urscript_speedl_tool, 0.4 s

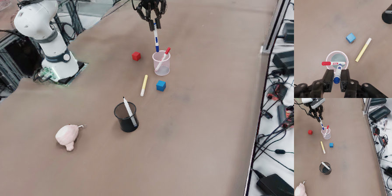R -21 496 882, 9 96 -25, -91 -2 -41, 13. Camera 744, -9 74 67, 99 12 0

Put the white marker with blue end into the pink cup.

speedl(in_tool([0.000, 0.000, 0.000, 0.00, 0.00, 0.00]), a=5)
rq_move(255)
